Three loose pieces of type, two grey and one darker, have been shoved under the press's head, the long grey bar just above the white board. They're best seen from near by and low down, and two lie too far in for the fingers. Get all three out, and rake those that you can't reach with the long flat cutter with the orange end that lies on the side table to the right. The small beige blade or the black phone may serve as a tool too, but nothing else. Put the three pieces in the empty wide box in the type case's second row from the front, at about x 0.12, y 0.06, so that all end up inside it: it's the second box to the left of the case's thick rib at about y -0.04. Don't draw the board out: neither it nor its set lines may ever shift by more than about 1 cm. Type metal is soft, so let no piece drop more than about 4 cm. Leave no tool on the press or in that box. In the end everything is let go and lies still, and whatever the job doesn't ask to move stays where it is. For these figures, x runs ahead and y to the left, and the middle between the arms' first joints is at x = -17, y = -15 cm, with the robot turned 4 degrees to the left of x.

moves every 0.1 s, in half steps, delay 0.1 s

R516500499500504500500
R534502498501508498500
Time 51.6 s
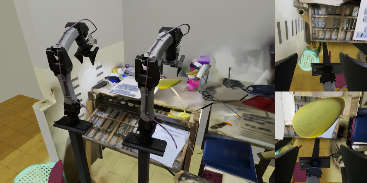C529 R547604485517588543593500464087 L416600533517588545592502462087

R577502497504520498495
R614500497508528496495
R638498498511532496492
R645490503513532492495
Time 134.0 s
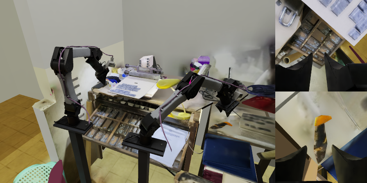C529 R647676490552581526542502409052 L445636535554583511523498403024

L632454533502528494500
L639470531502530494500
L641478527502532494500
L645478525502534494500
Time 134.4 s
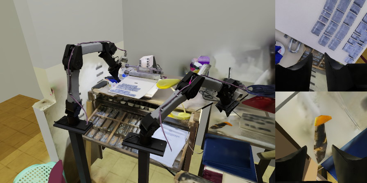C529 R647676490552581526542502409052 L468631540556583501505498400024

L643480526503534492500
L641482527503536490500
L608498522504526488500
L580512519506516489500
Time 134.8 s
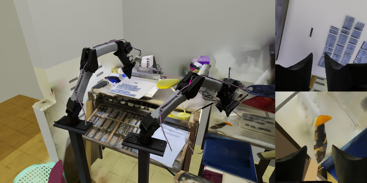C529 R647676490552581526542502409052 L491632544555583490489496401024

L544506511504508491500
L532494511506504489500
L520486507504504491500
L512486504502504494500
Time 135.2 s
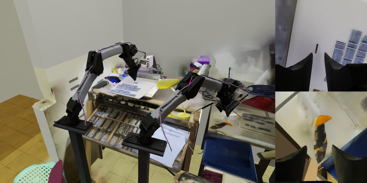C529 R647676490552581526542502409052 L498636546556582489485498401024

L509486502502504494500
L508488499501504496500
L507488498501504496500
L507488498501504496500
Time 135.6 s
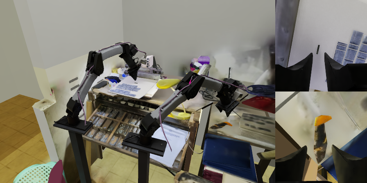C529 R647676490552581526542502409052 L499636546556582490485498401024

L506490499
L504492498
L503496500
hold
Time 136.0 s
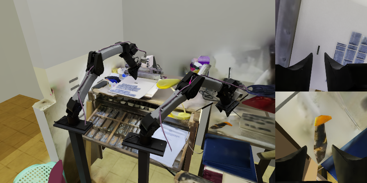C529 R647676490552581526542502409052 L499634546557581490484499401024

hold
hold
hold
L500508500500500497500
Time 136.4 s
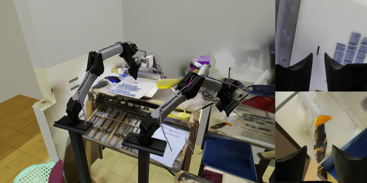C529 R647676490552581526542502409052 L500634546558581489483499401024

L500514500
L496530495501500496500
L493532492502500494500
L487518488
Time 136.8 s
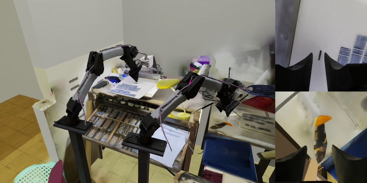C529 R647676490552581526542502409052 L501641547559580488482498402024

L488496489504500495500
L488496489
L488496489
L487496490
